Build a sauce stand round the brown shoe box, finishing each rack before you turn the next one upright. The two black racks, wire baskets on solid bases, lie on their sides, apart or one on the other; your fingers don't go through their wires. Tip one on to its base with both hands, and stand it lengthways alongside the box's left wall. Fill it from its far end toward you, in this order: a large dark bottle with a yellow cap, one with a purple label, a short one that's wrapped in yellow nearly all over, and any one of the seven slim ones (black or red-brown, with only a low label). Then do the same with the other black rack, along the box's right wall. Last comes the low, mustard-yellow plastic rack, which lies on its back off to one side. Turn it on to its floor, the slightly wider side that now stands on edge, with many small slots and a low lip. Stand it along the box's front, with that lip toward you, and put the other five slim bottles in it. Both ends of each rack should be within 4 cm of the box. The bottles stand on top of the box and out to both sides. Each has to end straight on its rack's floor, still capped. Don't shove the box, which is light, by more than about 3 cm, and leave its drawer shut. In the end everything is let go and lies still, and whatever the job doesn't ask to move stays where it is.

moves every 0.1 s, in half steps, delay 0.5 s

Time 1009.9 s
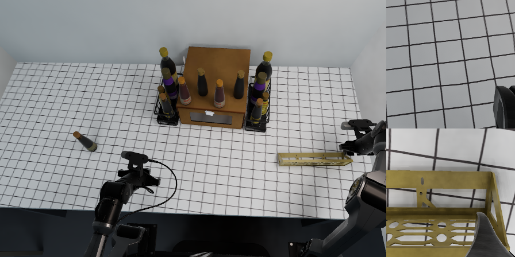C564 R624739331499600507600501497040 L435715313513585552596502473000

R498504498
hold
hold
hold
hold
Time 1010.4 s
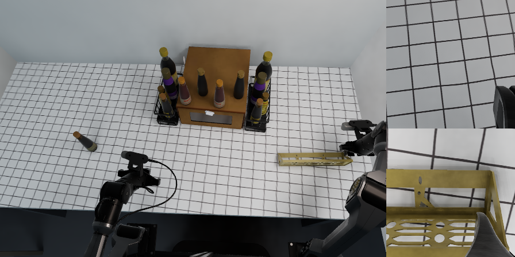C564 R624739331499600507600502497040 L435715313513585552596502473000

hold
R502516500500500500490
R502534500500502500490
R502544500500502500494
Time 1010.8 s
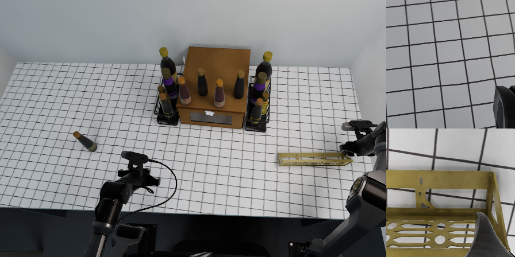C564 R624740331497600507600503497040 L435715313513585552596502473000

R502546502
R502540504
R500526504
R500522504
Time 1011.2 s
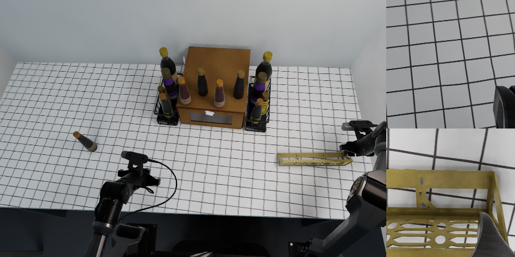C564 R624740331497600507600504497034 L435715313513585552596502473000

R500520504
R498522504
R498524504
R498524504
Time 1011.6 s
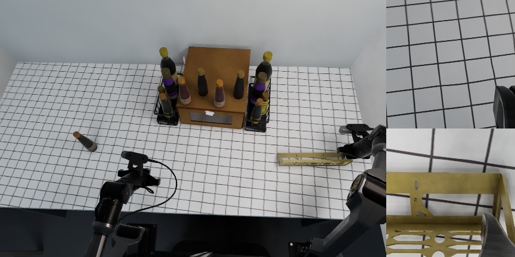C564 R625747330496600506600504496031 L435715313513585552596502473000

R496522504
R496516504
R496510502
R496506502
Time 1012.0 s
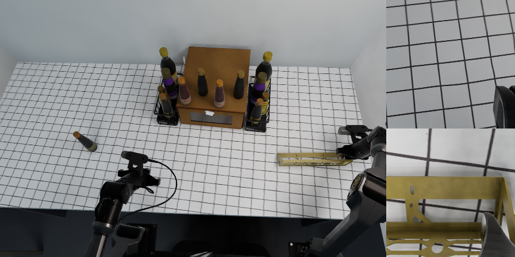C564 R625749331496600506600504495031 L435715313513585552596502473000

R496506502
R496506502
R496506502
R496504502
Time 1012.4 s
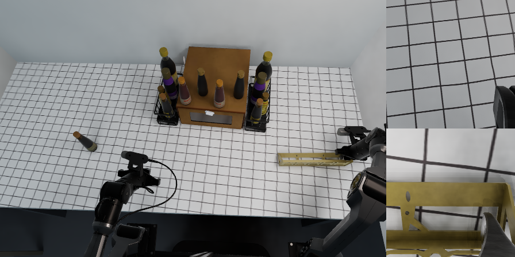C564 R625752331496600506600504495031 L435715313513585552596502473000

R496502502
hold
hold
hold
hold
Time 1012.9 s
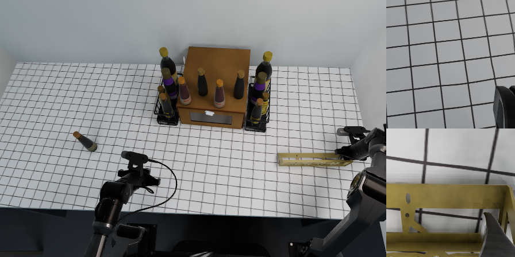C564 R625752331496600506600504495031 L435715313513585552596502473000

R500500500500500498470
R500500500500500498470
R502500500500500500484
hold
hold
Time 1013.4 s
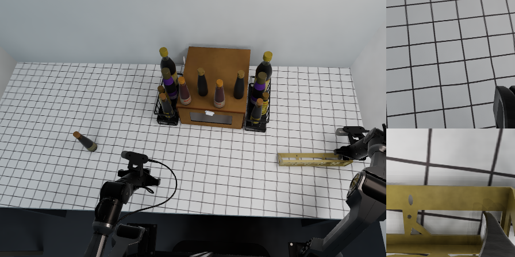C564 R624752331496600507600504496031 L435715313513585552596502473000

hold
R498476500502500500499
R494454503504500502499
R471446511515500506499
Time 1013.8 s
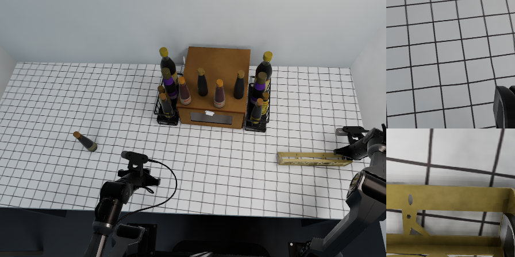C564 R624753331497600507600504496002 L435715313513585552596502473000

R450444521525500509499
R429454528532498513499
R419464533534498512499
R416470537535500508499
R416470537535500506499
R417474533531502505499
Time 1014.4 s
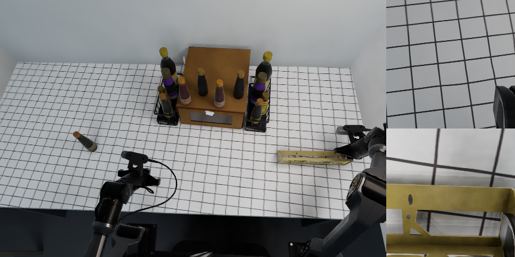C564 R622749332495599510600505496002 L435715313513585552596502473000

R417474531528502503499
R416478527528504501499
R416480525526504499499
R416482523526504499499
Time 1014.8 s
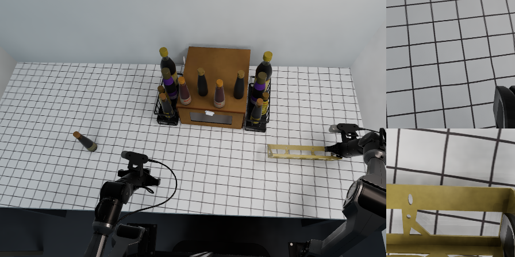C564 R610745335488596525599513497002 L435715313513585552596502473000

R416482521524504499499
R418484519524504497499
R417486517522504496499
R417486517524506495499
